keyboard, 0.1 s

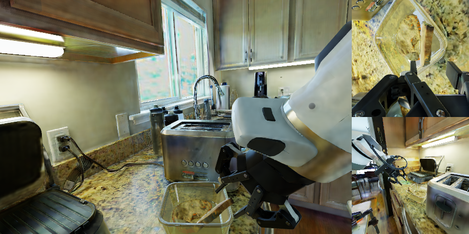R 84 214 287, -32 78 54, 49 62 -60, 46. Camera 341, -1 17 98, 100 8 0

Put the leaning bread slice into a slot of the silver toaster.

> x1
